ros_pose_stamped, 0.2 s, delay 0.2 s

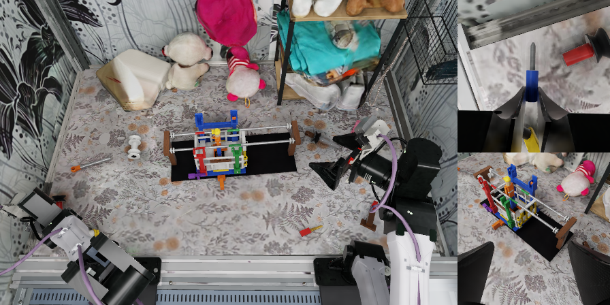R 217 -208 291, 67 73 -15, 74 -68 0, 89. L 116 515 44, 22 67 -71, 95 -31 1, 13. Camera -157 -10 963, 49 3 -87, 1 -100 -3
right_pose: {position: {x: 0.2167, y: -0.2080, z: 0.2913}, orientation: {x: -0.695, y: -0.303, z: -0.597, w: 0.263}}
right_gripper: {position: 0.0893}
left_pose: {position: {x: 0.1163, y: 0.5149, z: 0.0443}, orientation: {x: -0.747, y: -0.544, z: -0.311, w: 0.221}}
left_gripper: {position: 0.0132}

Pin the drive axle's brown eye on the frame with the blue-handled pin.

right_pose: {position: {x: 0.2170, y: -0.2080, z: 0.2915}, orientation: {x: -0.695, y: -0.303, z: -0.597, w: 0.263}}
right_gripper: {position: 0.0900}
left_pose: {position: {x: 0.1427, y: 0.4616, z: 0.0571}, orientation: {x: -0.855, y: -0.363, z: -0.345, w: 0.137}}
left_gripper: {position: 0.0000}
